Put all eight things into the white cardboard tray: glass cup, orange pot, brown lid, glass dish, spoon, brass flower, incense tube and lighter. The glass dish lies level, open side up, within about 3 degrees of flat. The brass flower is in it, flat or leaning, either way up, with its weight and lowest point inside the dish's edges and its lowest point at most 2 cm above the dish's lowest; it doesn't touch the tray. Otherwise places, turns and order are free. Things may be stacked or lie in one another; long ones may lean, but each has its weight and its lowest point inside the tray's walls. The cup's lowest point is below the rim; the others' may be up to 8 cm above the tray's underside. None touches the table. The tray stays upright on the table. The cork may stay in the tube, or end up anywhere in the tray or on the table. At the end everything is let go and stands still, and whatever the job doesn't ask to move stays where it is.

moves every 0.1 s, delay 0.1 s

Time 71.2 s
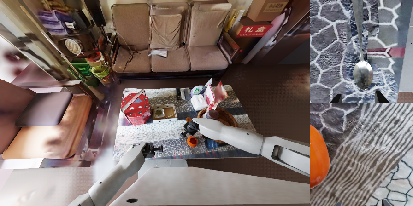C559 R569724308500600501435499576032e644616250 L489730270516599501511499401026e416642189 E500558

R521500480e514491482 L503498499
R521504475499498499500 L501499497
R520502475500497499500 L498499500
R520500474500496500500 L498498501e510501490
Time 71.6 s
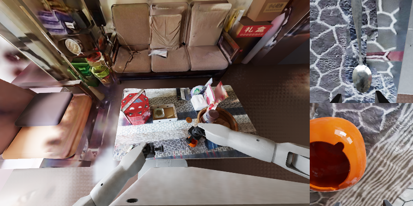C559 R576725300501600501433500574032e649613244 L491730270517599501512499401026e419643187 E500558

R519500480 L498498501e512501489
R518503482499498499505 L503499498
R513504487500498500505 L503499497
R509503488 L499498500
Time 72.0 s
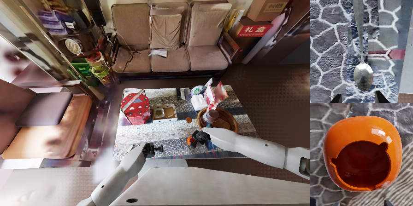C559 R584726293501600501430500571035e654609240 L490730270517599502512500401026e421643185 E500558

R508503488499498500500 L497498502
R507502490 L498498501e511501491
R507501494 L499498501e512501490
R506501494 L503499498
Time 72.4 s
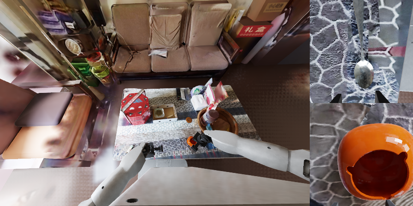C559 R586728290501600501429500570036e655608238 L489730270516599502512500401026e422643184 E500558

R506501494500499500500 L503499497
R506502493 L498498502
R505501494 L498498502
R504500497 L498498501e508500494
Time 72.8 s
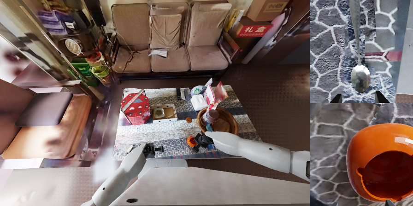C559 R588729288501600501428500570036e656607237 L491730269517599501511499401026e424644183 E500558

R502499498 Le508500494
L502499498
L501498499
L499498501
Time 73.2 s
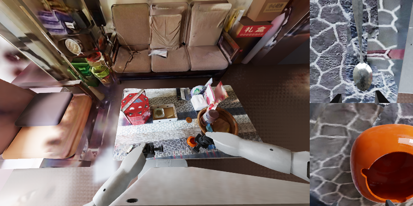C559 R588729287501600501428500569036e656607236 L490730270517599501512499401026e426644181 E500558

L499498501
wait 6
L503513501500497500500
L506526501500495500500
L509530499500495500500
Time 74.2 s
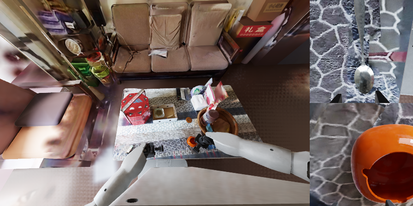C559 R588729287501600501428500569036e656607236 L490735271516599503515500401026e428645181 E500558

L509519499500496500500
L507515501
L505513502
L504513502500499500500
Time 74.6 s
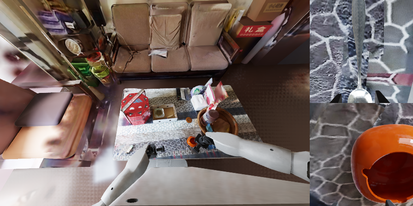C559 R588729287501600501428500569036e656607236 L493743269516599502518499402026e435647181 E500558

L503509504e512502501
L504506504e512501501
L504505503
L502506502
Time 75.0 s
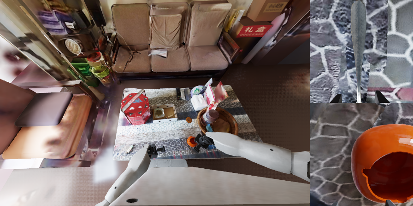C559 R588729287501600501428500569036e656607236 L495747269517599502519499402026e438648181 E500558

L500504502
L501503503
L503503504
L502502504
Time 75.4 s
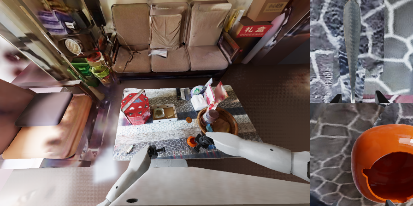C559 R588729287501600501428500569036e656607236 L495749269516599502519499402026e440648181 E500558

L501500504500499500494
L500499504500500500494
L501498503501500500488
L500498503501500500489
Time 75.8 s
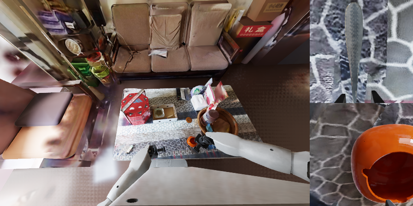C559 R588729287501600501428500569036e656607236 L495750269516599502519499402018e440649182 E500558

L500498502500500500491
L500498501500500500494
L500498502500500500495
L499498501
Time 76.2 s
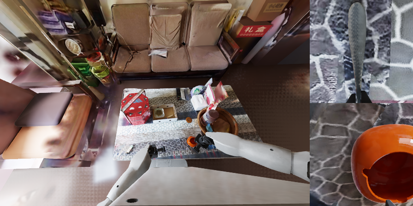C559 R588729287501600501428500569036e656607236 L495750270516599503519499402004e440649182 E500558

L499498501
hold
L500498500500500500504
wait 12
L500491500
L500484500
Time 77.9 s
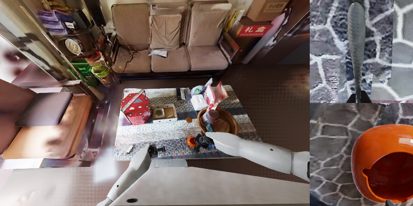C559 R588729287501600501428500569036e656607236 L495749270516599502519499402004e440649182 E500558

L501472504
L501464506
L507461519499501500500
L512461531498501500500
